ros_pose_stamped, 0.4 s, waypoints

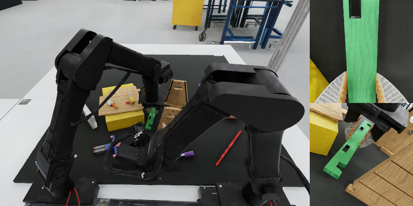R 187 18 91, 97 0 -26, 14 -86 48, 89. L 343 26 44, 13 -2 -99, -16 -99 0, 24. Camera -208 -4 563, 76 3 -65, 4 -100 0
right_pose: {position: {x: 0.1872, y: 0.0179, z: 0.0913}, orientation: {x: 0.767, y: 0.209, z: 0.587, w: 0.157}}
right_gripper: {position: 0.0894}
left_pose: {position: {x: 0.3429, y: 0.0265, z: 0.0437}, orientation: {x: 0.995, y: -0.080, z: 0.066, w: 0.006}}
left_gripper: {position: 0.0237}

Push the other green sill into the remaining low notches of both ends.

right_pose: {position: {x: 0.1870, y: 0.0181, z: 0.0906}, orientation: {x: 0.768, y: 0.209, z: 0.586, w: 0.156}}
right_gripper: {position: 0.0904}
left_pose: {position: {x: 0.3428, y: 0.0203, z: 0.0414}, orientation: {x: 0.994, y: -0.083, z: 0.065, w: 0.007}}
left_gripper: {position: 0.0000}
